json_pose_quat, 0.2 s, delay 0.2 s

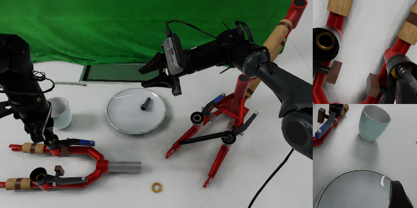R 470 53 149, -2 90 -44, 92 19 34, 34. L 335 279 93, 1 0 -100, 93 37 1, 21. Camera 33 40 536, 67 -3 -75, 0 -100 3
{"right": {"position": [0.470, 0.053, 0.149], "rotation": [0.300, -0.463, -0.712, -0.435], "gripper": 0.034}, "left": {"position": [0.335, 0.279, 0.093], "rotation": [0.004, 0.561, 0.828, 0.001], "gripper": 0.021}}

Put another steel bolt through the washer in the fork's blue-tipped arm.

{"right": {"rotation": [0.301, -0.464, -0.712, -0.434]}, "left": {"position": [0.331, 0.278, 0.077], "rotation": [-0.009, 0.560, 0.828, -0.005], "gripper": 0.009}}
